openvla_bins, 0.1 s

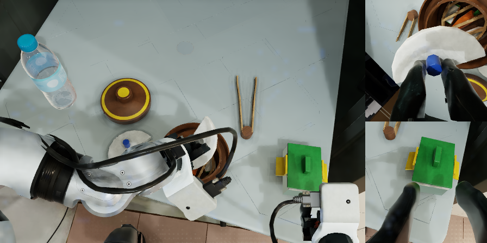R 233 135 563, 12 -43 89, 99 -3 -14, 34. L 16 44 542, 36 -9 93, -77 53 35, 15. Camera 681, 0 -44 -90

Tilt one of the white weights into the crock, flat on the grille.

128 128 128 128 128 128 124 128 128 130 131 130 125 0
